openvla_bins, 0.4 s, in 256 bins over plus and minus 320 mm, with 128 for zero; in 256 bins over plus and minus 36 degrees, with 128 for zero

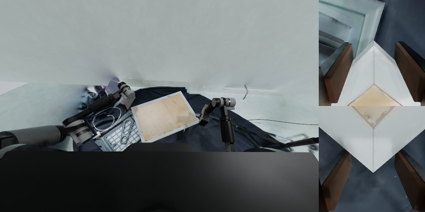R 333 128 897, 0 51 86, 39 -79 47, 38. L -246 16 961, -1 50 86, 39 -79 47, 36. Base. Camera 929, 0 -51 -86

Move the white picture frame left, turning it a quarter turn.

134 123 130 129 124 123 113 132 130 127 128 125 123 110 128 128 128
